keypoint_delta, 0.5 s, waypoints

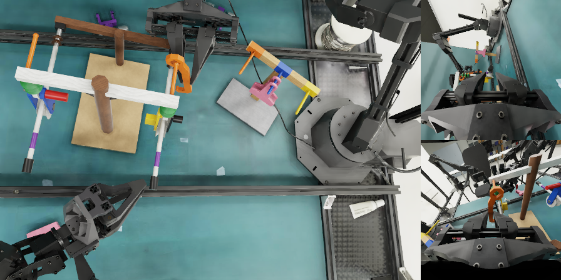R 92 576 245, -6 25 -97, -96 25 13, 11. L 19 629 54, 82 18 54, -4 96 -26, 26. Camera 758, 22 95 22, 98 -22 0

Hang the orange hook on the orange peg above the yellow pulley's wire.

R498497488494505502515499498 L500500500500496501500505498
